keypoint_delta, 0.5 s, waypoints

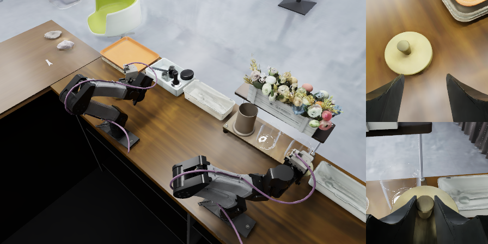R 436 900 537, 75 -2 66, 66 1 -75, 21. L -286 1012 1038, -43 35 83, 90 12 41, 54. Camera 1092, 0 78 63, 100 1 0

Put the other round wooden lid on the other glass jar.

R502498500512496485484495517 L485508520449480496463498456
